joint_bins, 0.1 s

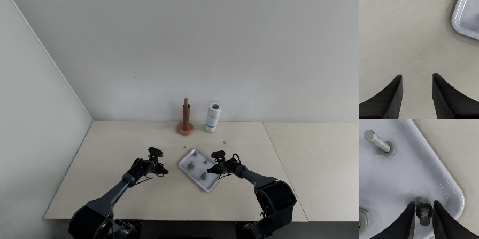R joints 22 98 -46 -3 25 13, 317 -193 50, 32 5 -95, 17 -99 0, 19. L joints -24 82 -48 -1 35 -1, 299 165 135, 41 -18 -89, -40 -92 0, 32. Camera -61 43 952, 66 0 -75, 0 -100 0

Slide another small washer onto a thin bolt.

128 128 128 128 128 128 40 128 128 128 128 128 128 83
